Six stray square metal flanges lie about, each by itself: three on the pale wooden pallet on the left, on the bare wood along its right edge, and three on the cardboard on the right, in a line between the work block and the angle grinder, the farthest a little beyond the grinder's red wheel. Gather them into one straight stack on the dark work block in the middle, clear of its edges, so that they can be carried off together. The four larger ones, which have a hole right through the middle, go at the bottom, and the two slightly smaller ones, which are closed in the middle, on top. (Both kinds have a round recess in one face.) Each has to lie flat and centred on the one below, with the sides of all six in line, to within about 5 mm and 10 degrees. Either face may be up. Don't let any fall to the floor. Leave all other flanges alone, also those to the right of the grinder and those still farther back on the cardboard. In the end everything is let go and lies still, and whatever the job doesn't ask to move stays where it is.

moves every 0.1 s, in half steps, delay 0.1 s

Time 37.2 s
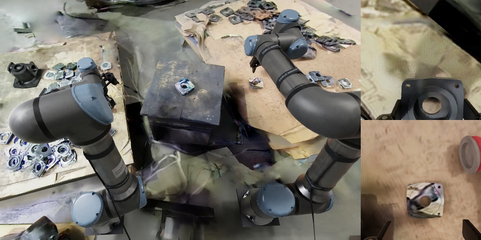C561 R601704434500600500600500500088 L394744410500600499578499438076

L722280513502532500490
L694308506502528500490
L647354498502520500490
L665336476500522500490
L677322457500524500490
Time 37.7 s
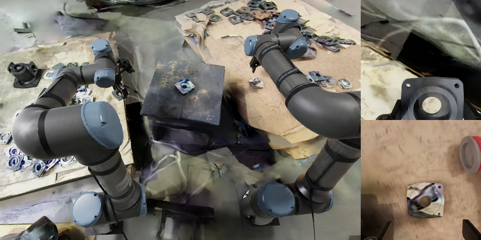C561 R601704434500600500600500500088 L418720412500600500570500428076

L648350460500520500490
L631366456500518500490
L585412468502512500490
L552444479502508500490
L527468489
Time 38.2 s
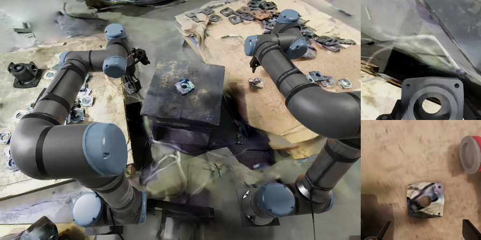C561 R601704434500600500600500500088 L439700407500600499563499422076

L515482493
L506490497
L504494498
L502496500
hold
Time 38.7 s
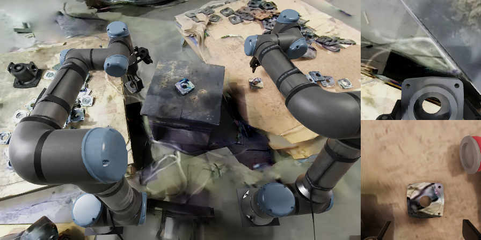C561 R601704434500600500600500500088 L441697406500600500561500421076

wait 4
L528496503
L604482506
L703464501
L791450486
L753456484
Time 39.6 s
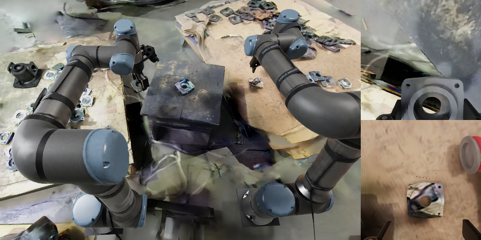C561 R601704434500600500600500500087 L452694407500600501561500421076

L767456463
L721464459
L662476465
L605486474
L558494483
